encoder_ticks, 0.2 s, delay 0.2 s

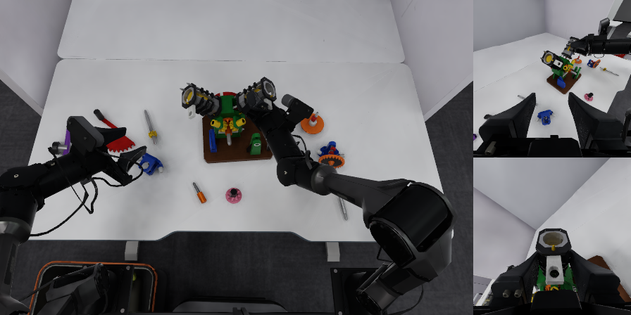R joints 40 105 -50 32 -42 25, 431 -61 193, 92 30 -23, 6 -71 -70, 54. L joints 22 66 -34 -74 54 105, 289 226 237, 65 -58 -48, -67 -74 -1, 59. Camera -1 3 849, 39 -1 -92, 1 -100 2
2501,3245,1482,2407,1575,2327,54,2294,2797,1666,1210,2659,3245,59

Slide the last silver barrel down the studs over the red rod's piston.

2509,3258,1474,2408,1574,2330,13,2294,2797,1666,1210,2659,3245,60
